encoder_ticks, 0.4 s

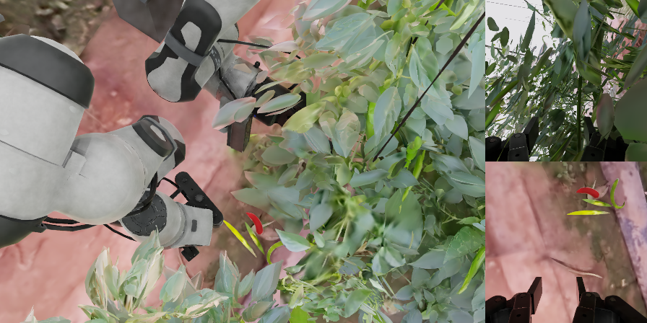R joints 2 46 10 -145 21 193 -87, 375 -189 185, 3 5 -100, 96 -26 1, 43. L joints -8 43 -20 -146 156 75 -91, 542 89 414, 100 3 4, 5 -18 -98, 56. Camera 566 -231 1431, -13 19 -97, 82 57 0
2073,2576,2160,399,2284,4249,1062,43,1956,2542,1819,392,3824,2905,1010,56

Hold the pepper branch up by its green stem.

2052,2679,2170,481,2242,4294,1042,43,1873,2601,1888,461,3825,2879,982,56
